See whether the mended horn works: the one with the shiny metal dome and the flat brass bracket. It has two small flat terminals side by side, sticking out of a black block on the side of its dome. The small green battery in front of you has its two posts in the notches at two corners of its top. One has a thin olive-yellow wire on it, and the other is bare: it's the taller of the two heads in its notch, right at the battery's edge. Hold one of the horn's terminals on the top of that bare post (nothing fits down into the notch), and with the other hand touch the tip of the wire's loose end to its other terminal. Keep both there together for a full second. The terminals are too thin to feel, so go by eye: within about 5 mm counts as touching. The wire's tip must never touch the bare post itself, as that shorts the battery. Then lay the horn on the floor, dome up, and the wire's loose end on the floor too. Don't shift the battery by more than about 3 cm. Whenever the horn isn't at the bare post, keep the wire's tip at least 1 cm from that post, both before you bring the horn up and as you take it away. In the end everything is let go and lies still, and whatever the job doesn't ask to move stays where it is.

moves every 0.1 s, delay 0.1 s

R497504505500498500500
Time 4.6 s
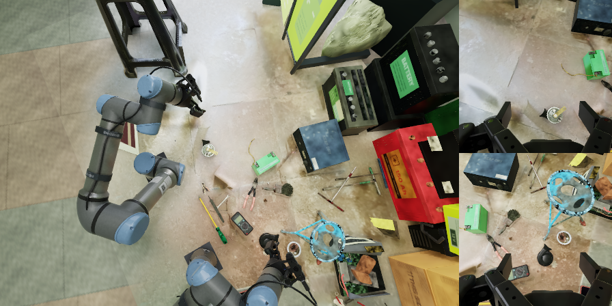C577 R557732200542588524550499414088 L469731356543587523547501412088

R494508510500496500500
R487518525500490500500
R481526535499485500500
R473536549499479500493
R470541554499476500493
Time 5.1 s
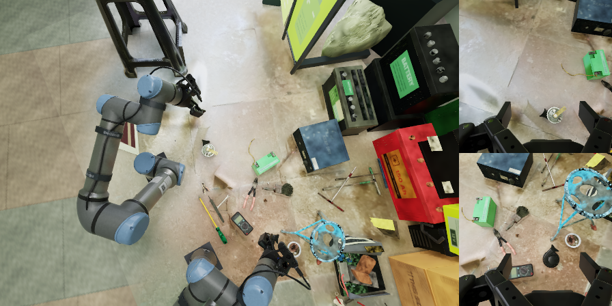C577 R551739209538588529562499421088 L469731356543587523547501412088

R467544558499473500490
R467544557499473500500
R467544558499472500494
R467544558499471500500
R467544558499470500494
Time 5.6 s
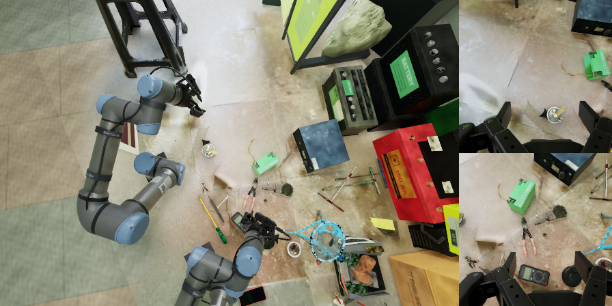C577 R536758235523588541589498454077 L469731356543587523547501412088

R467545557498470501500
R467545557498469501493
R467545557498469500500
R467544557499468500494
R467545557499469500500
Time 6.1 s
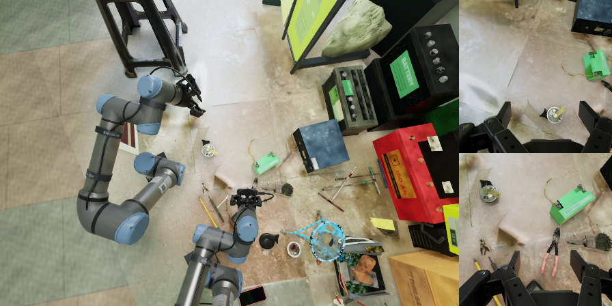C577 R521778261502589545600497502068 L469731356543587523547501412088

R467544557499469500494
R467543557499470500500
R468543557499470500493
R467543557499470500500
R467544557499471500493
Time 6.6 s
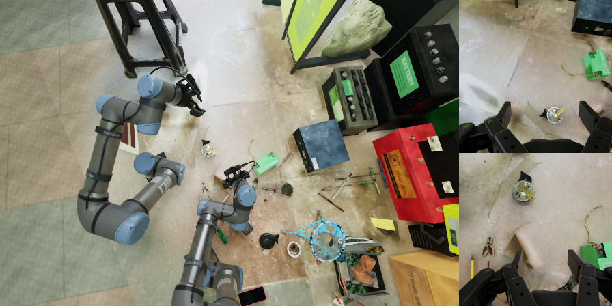C577 R505799287480590539587498548060 L469731356543587523547501412088

R467543557499472500500
R468544557499473500493
R467544557499473500500
R471540550499477500494
R474535545499480501500
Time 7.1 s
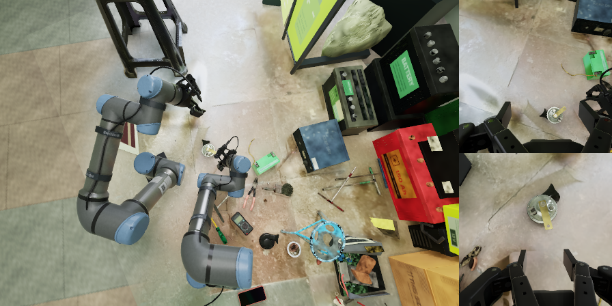C577 R490818313466591525558499581052 L469731356543587523547501412088

R482524531499487500500
R488517521499491500500
R495508508500497500500
R498504504
hold
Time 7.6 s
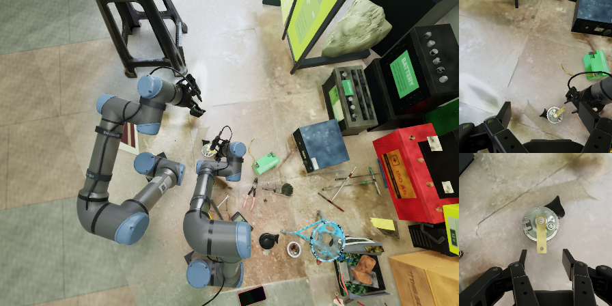C577 R483827324462591519544500590049 L469731356543587523547501412088

hold
hold
R496507501
R493513503
R486527506
R482536508
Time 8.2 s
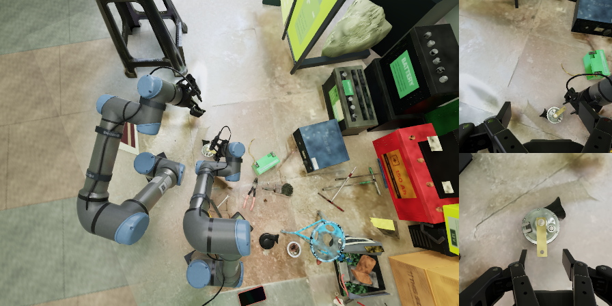C577 R482830325462591519544500590049 L469731356543587523547501412088

R482538508499499500495
R485532507500499500495
R490523506500500500492
R491519505
R496511502
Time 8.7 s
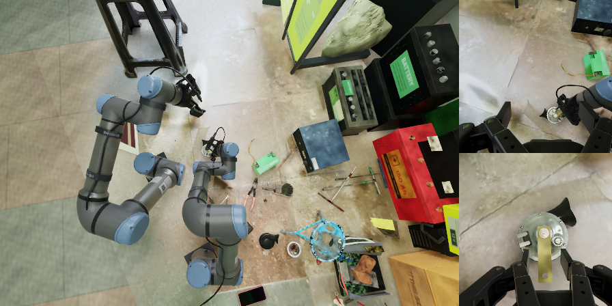C577 R475844328462590518543500590043 L469731356543587523547501412088

R498505502
hold
hold
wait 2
R500500500500500500460
R500500500500500500460
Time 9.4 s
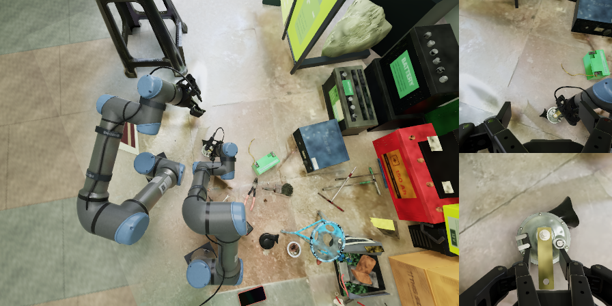C577 R474846328462591518544500590041 L469731356543587523547501412088

R500500500500500500460
R500500500500500500476
R500500500500500500481
R500500500500500500481
R500500500500500500481
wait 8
R502493500
R504487500
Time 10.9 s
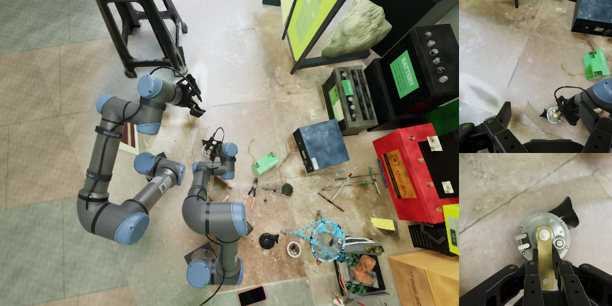C577 R474846328462591518544500590020 L469731356543587523547501412088

R509473501 L504506500
R513464502 L508512499500499499500
R520460502 L518530498501496499493
R524462501501499500490 L525543497501495498493
R539465500502498500490 L535558496502494498485
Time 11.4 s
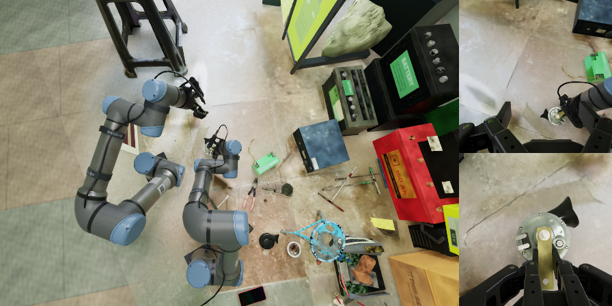C577 R480834328462591518544501590020 L474737356543587525549501413084

R550466499503497500490 L539564496502493497492
R562470499504497500490 L542569495502492497484
R564471499504497500490 L541570495501492497492
R567474499504497500490 L541569495501492497485
R566475500504497500490 L541569494502492497492
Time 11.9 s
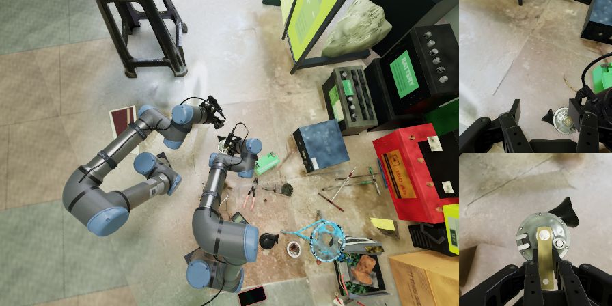C577 R504821328461590520540497592020 L492767354544584533559501419065

R567479501504497500490 L541569493502493497486
R567483502503497500490 L540570492501494498493
R568487504503497500490 L539569490501495498488
R566490506504496500490 L538567488501495498494
R566494507504496500490 L534563486501496499492
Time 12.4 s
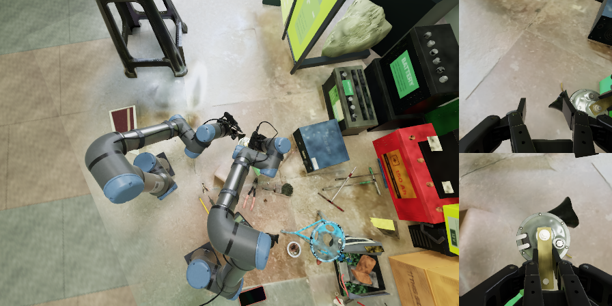C577 R535813330461589523535491593020 L511798351544581539567500426049

R565496508503497500490 L531559486500497499500
R564500510503497500490 L530555485501498499495
R563502511503497500490 L530555484
R559504511504497500490 L528552483
R555504511503498500490 L526550484
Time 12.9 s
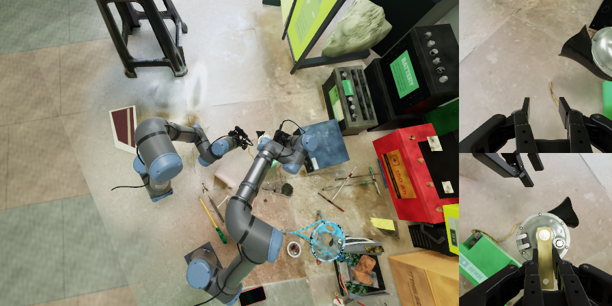C577 R565812335459588526530486594020 L525825344543580542570500428041

R538503508 L519536487
R526502505501499500490 L513525491
R510501501 L506510496
R505500501 L503505499
hold
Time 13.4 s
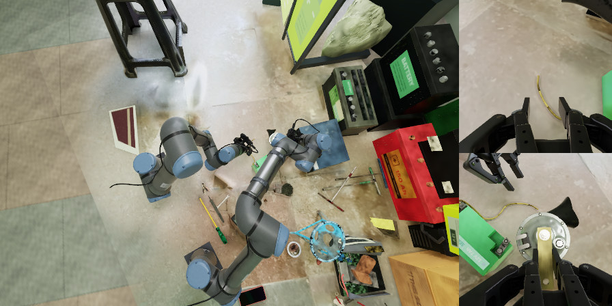C577 R579814338459587527528484595020 L532838340543580542570500428041

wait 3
L504506504500499500500
L507511508
L514523517500498500500
L519531523
L520533522500498500492
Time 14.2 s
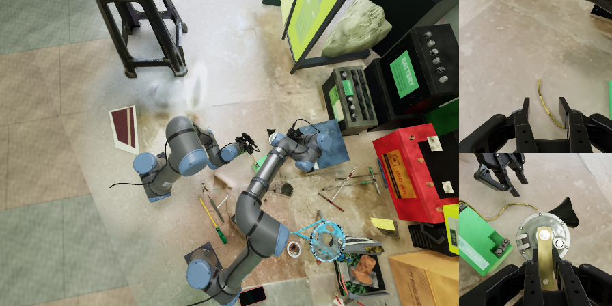C577 R579813338459587527528484595020 L535843344542580543571500430041

L516529518500499500492
L511521512500499500488
L509518511500500500495
L505510505
L502505502
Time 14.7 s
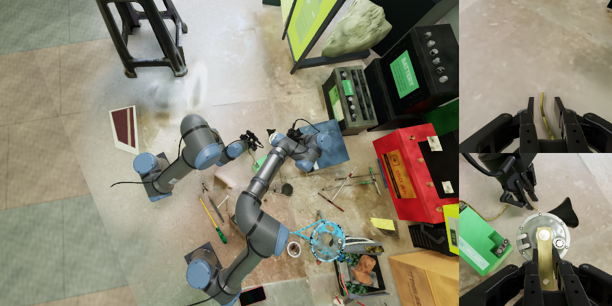C577 R579813338459587527528484595020 L542854351542580544572500431029

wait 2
L499503499
L499507498499499500500
L499508498499499500490
L499507499500499500490
L500503500501500500472
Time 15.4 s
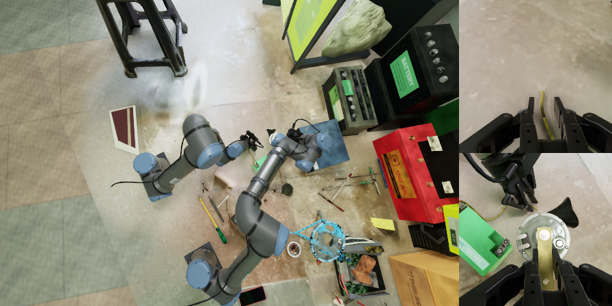C577 R579813338459587527528484595020 L541857351542580543573500431024

L500502500500500500481
L501500500500500500482
hold
hold
hold
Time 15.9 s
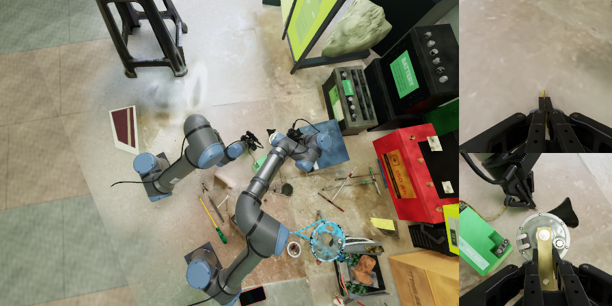C577 R579813338459587527528484595020 L542858351542580544573500431003

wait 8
L498493499
L497485498
L495471495498501500497
L495463492497502500497
R496502500502496500490 L495459484492505499497
R493504500504492500490 L496459478489507498497
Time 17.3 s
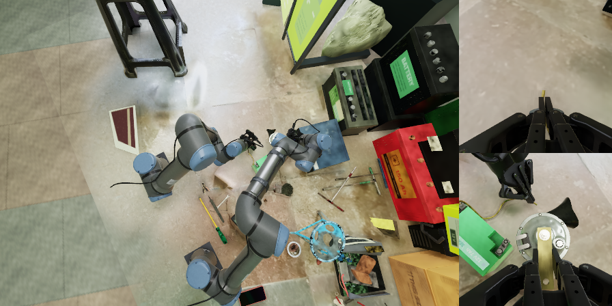C577 R579813338459587527528484595020 L540848349542581541571498430003

R488508500508487500490 L497461470484510497497
R486509500510485499490 L498462466481511497497
R484511500511483499490 L501465462479513497497
R485508500510483499490 L503466461479513497497
R485508500510482500490 L510473462482511497498
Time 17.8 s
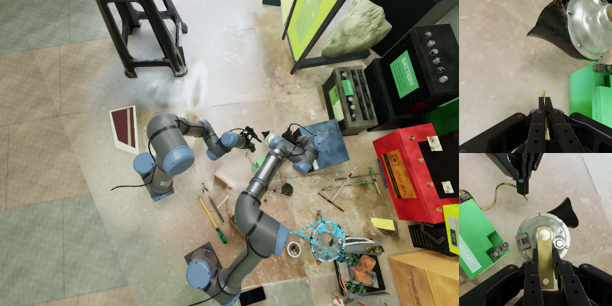C577 R573817338453584529507471595020 L539831334550586510559475423003

R485511499510483500490 L517478464485509497497
R484513499510483500490 L525489469490506498498
R484513500510483500490 L528495472493504498498
R486510500508485500490 L525502480497502499497
R489509499506488500490 L520503485
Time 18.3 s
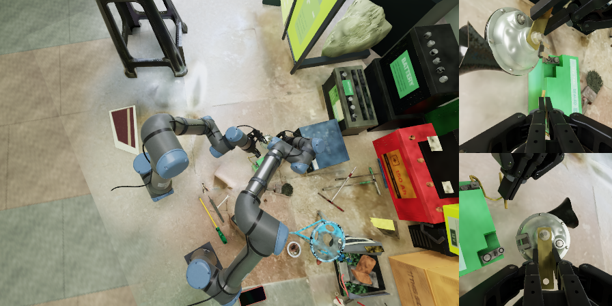C577 R567821338446579528482456588020 L549825319553584487549458423003

R494505500503494500490 L511502493
R497505499 L505500497
R499503499
R500502499
hold
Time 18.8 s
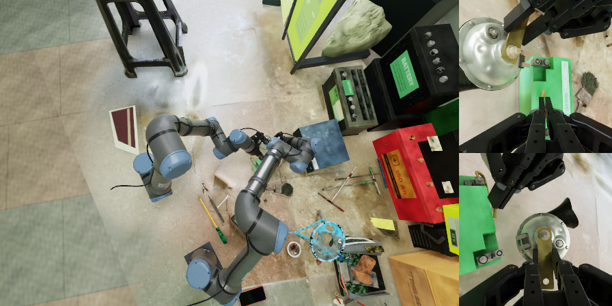C577 R564822338443578527475452584020 L553826317553584487548458423003

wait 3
R502503497 L503502502
R504506494 L505504504
R506509490 L508508506
R507511488 L508509507
R506511489 L509509507
R504509493 L508507506
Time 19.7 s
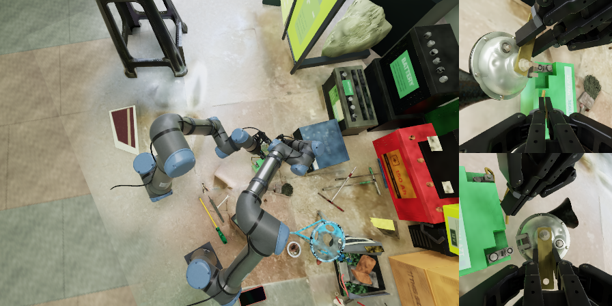C577 R567825334443578527475452584020 L555828319553584487548458423003

R502507496 L507505505
R502506497 L505504504
R501504498 L504503503
R501503499 L504503502
L504503502
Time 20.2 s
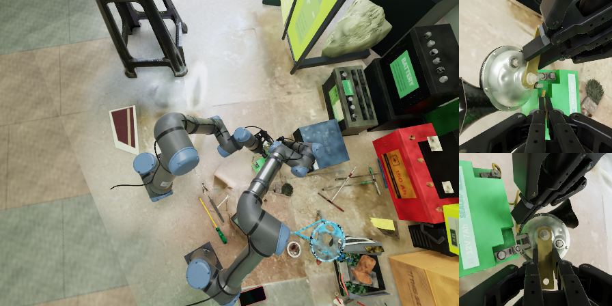C577 R568828333443578527475452584020 L558830321553584487548458423003

L504503503
L502503502
L500502501
L499502499
hold
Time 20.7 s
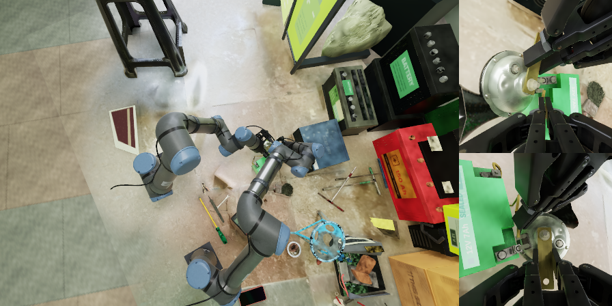C577 R568828333443578527475452584020 L560830322553584487548458423003

hold
hold
L499502499
L499503499
L499502500
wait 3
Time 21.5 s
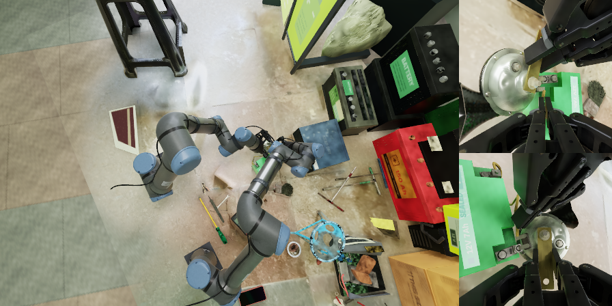C577 R568828333443578527475452584020 L559831321553584487548458423003

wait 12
L495497496
L489493493
R499496504 L480488493
R498492509 L475486495
R499488516498503500490 L470489505502498500498
R500487520497506500490 L469493512504497501498
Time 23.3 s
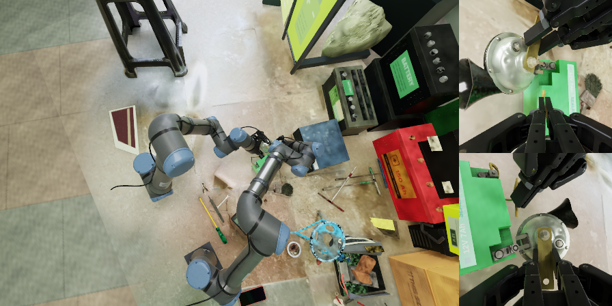C577 R567827335443578527475452584020 L552827319553584487548458423003

R505493520491513500490 L474507531514492502498
R509499518487519501490 L480518544522487503498
R513503517483524501490 L485529555528483504498
R514503517483526501490 L485531557529482504498
R515503517482527501490 L490536549524486503498
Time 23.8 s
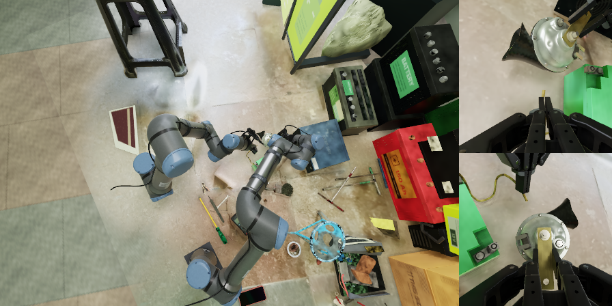C577 R571825343450582527499469595020 L541833336548585520563482424003

R514504517482527501490 L495538540518489502498
R513507516483525501490 L504542525509494502498
R512509516484523501490 L509543515505497501498
R509519511489517501490 L509535507
R506527508492511500490 L506526504
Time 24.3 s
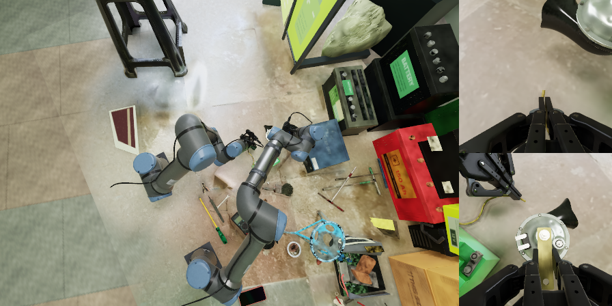C577 R577829350459589522537495593020 L540850350541580543572500431003

R502535503497504500490 L503516502
R501535503 L502513501
R499528501 L501507501
R499521500 L500503500
R499513500
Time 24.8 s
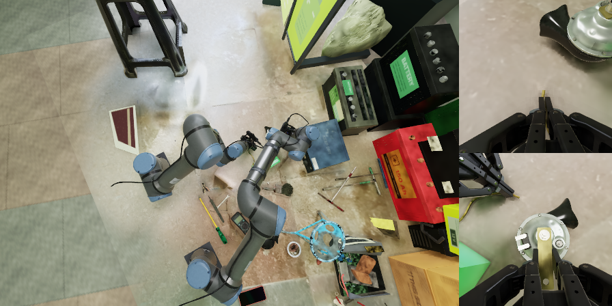C577 R578843351460590520543499590020 L542857351541580544572500431003

R500510501
R500505501
hold
hold
hold
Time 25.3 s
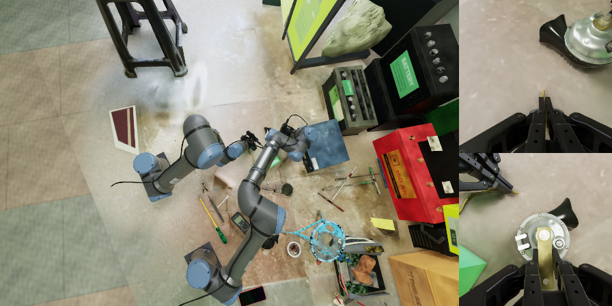C577 R578846351460589520543499590020 L542857351541580544572500431003

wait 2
R499500500500500500525 L500500500500500500530
R499499500500500500525 L500500500500500500530
R500499500500500500525 L500499500500500500530
R500498500500500500517 L500499500500500500517
R502492499 L498493499
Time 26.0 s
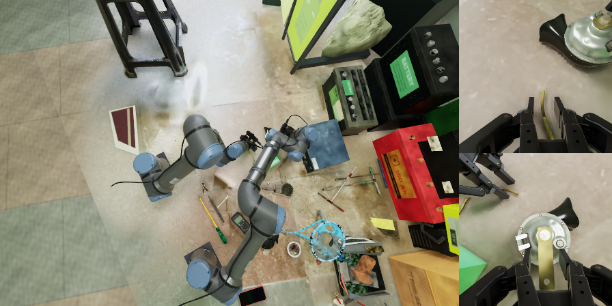C577 R578846351460589520543499590042 L542857351541580544572500431031

R503486498 L497487497
R506476497 L494477494
R508469497 L493473492
R510460496 L491463490
R511454495 L490457490
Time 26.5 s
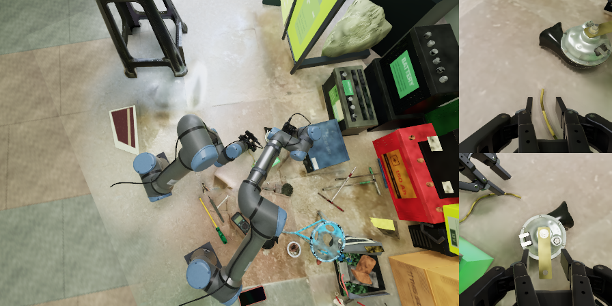C577 R580838350460589520543499590045 L539849349541580544572500431033

R512446494 L489449489
R512443494 L488447489
R509455496 L491458491
R507469497 L494472494
R503486498 L498489497
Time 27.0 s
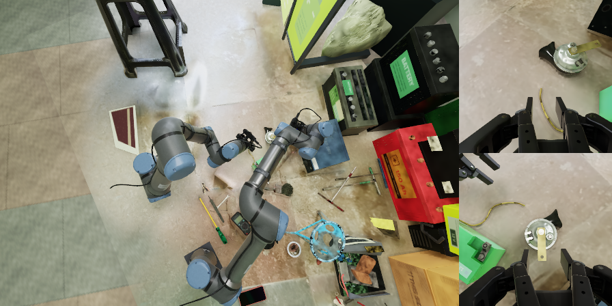C577 R584817348460589520543499590045 L535829344541580544572500431033

R502492499 L499494499
R501498500
hold
hold
hold
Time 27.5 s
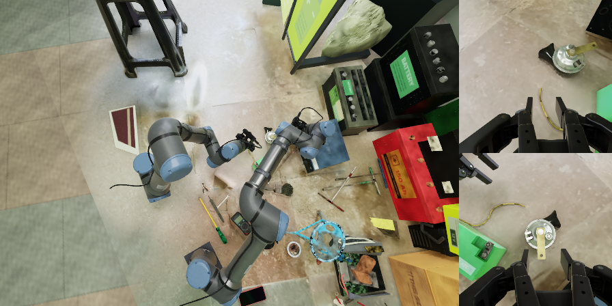C577 R585814348460589520543499590045 L534827343541580544572500431033

hold
hold
hold
hold
hold
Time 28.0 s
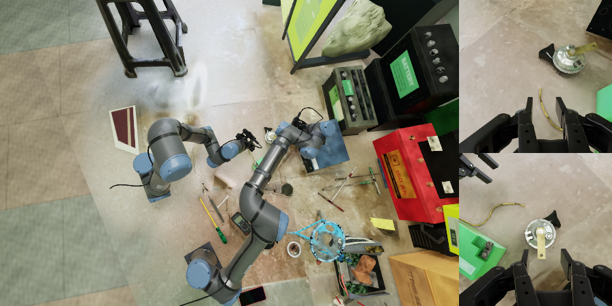C577 R585814348460589520543499590045 L534827344541580544572500431033

hold
hold
hold
hold
hold
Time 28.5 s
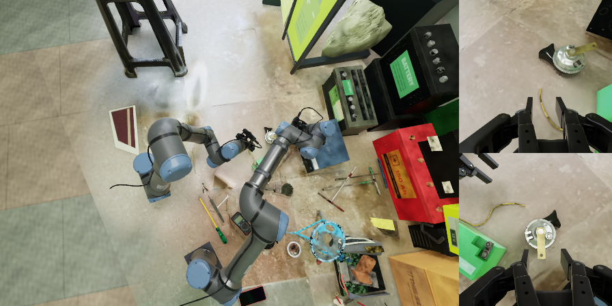C577 R585814348460589520543499590045 L534827344541580544572500431033

done
